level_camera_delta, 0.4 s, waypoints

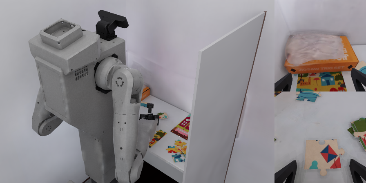R 76 1284 1550, 1 61 79, 100 5 -5, 78. L -120 1154 1780, 60 35 72, 76 2 -65, 89. Camera 1307, 0 56 83, 100 0 0

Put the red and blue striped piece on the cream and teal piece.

R501507508500498500501 L499503499
